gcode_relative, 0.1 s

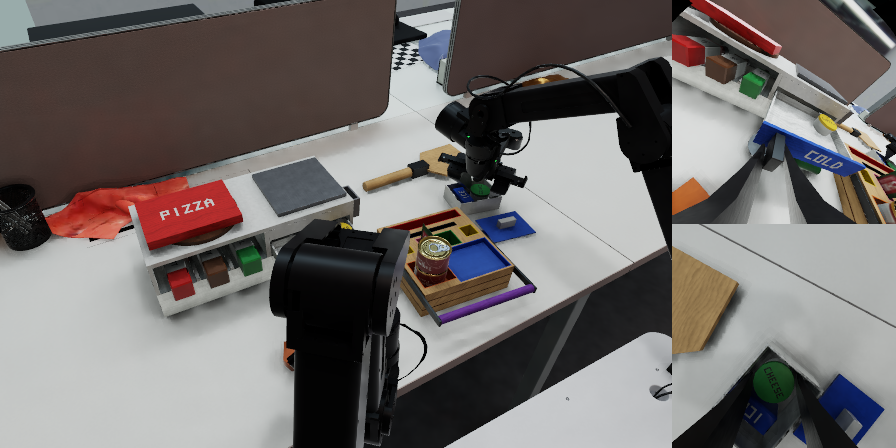R 475 -290 30, 22 -39 -89, -87 -49 0, 46. L 339 154 68, 98 0 -19, 8 -89 44, 19. Camera -113 349 631, 68 -35 -65, -45 -89 0

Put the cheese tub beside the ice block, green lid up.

T1 G91 G1 X0.0 Y0.0 Z0.0 A-0.2 B0.0 C0.0 S46.2
T2 G91 G1 X0.0 Y0.0 Z0.0 A0.0 B0.0 C0.0 S0.0
